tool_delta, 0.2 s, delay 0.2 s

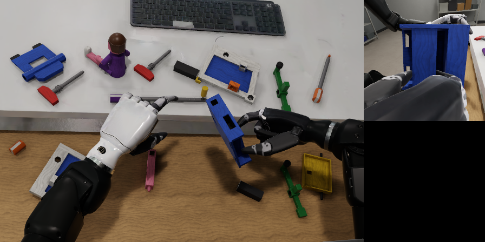R 202 623 410, -90 22 -37, -35 11 93, 37, tips -22 86 168, -23 142 175, -27 102 120, -46 104 116, -64 103 111. L 65 629 456, 69 45 57, 14 -85 50, 68, tips -7 76 167, -7 158 176, 7 99 122, 26 105 118, 44 109 116. Camera 713, 12 81 58, 99 -14 0

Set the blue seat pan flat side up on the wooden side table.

R498531489496532508463i500500500 L502509543507511522498
